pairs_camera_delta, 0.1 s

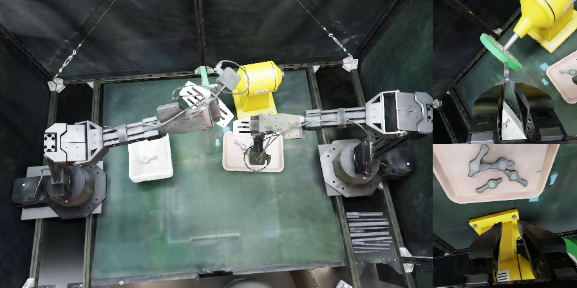R 121 -50 1003, -4 3 100, -100 -3 -4, 24. L -32 -137 872, -1 -34 94, 79 57 22, 8. Camera 1044, -1 -32 -95

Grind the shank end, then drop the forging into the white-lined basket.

R: position x=+4 y=-3 z=+4 rotation rx=-6.4 ry=+0.9 rz=-8.1 grip=+1 | L: position x=+3 y=-10 z=-6 rotation rx=+4.6 ry=-1.1 rz=-5.5 grip=-8
